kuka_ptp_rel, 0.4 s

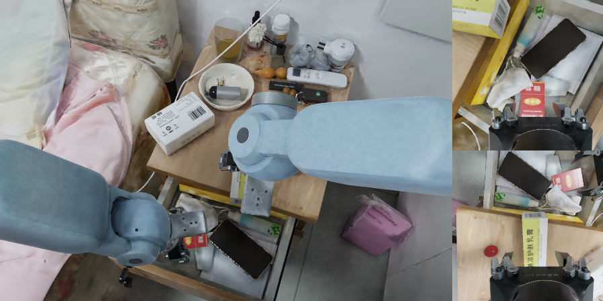R joints -96 -73 65 117 13 4 -37, 441 -80 87, 32 2 -95, 12 99 7, 70. L joints 119 70 -66 -126 -101 30 -19, 344 47 -53, 22 -16 -96, -97 -14 -20, 66. Camera 120 -25 791, 46 -2 -89, 0 -100 2

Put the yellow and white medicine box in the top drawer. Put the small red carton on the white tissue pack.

R: PTP_REL {A1 -0.56, A2 0.64, A3 0.30, A4 -0.75, A5 -2.43, A6 1.52, A7 -0.14}
R: GRIP(68.2)
L: PTP_REL {A1 -2.01, A2 2.38, A3 2.15, A4 -0.01, A5 -1.13, A6 -2.81, A7 0.83}
L: GRIP(65.7)
